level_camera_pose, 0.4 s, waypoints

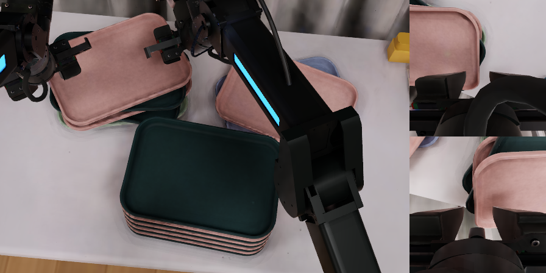R -17 801 575, -30 85 43, -89 -10 -44, 39. L -237 797 497, -7 94 34, -90 9 -43, 39. Camera 898, 3 90 44, 100 -3 0
R496700394470585543411490456039 L441699374493594534410509457039

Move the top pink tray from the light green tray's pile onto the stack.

R496705394470585543411490456040 L441705374493594535410509456040
